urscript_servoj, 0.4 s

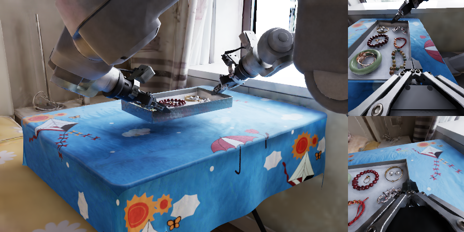R joints -58 61 -18 114 53 -21 65, 463 -103 74, 80 -5 -59, -6 -100 0, 2. L joints 39 -38 10 -81 -27 -11 72, 387 151 76, -6 -86 -51, -100 7 0, 2. Camera -334 725 340, 74 -61 -29, -64 -77 0
servoj([-1.0087, 1.0681, -0.3169, 1.9957, 0.9194, -0.3678, 1.1360]) # right
rq_move(249) # right
servoj([0.6775, -0.6687, 0.1717, -1.4126, -0.4629, -0.1841, 1.2544]) # left
rq_move(248) # left

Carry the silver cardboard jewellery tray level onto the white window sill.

servoj([-1.0150, 1.0450, -0.3008, 2.0255, 0.9318, -0.3753, 1.1399]) # right
rq_move(255) # right
servoj([0.6787, -0.6650, 0.1700, -1.4473, -0.4669, -0.1588, 1.2414]) # left
rq_move(255) # left
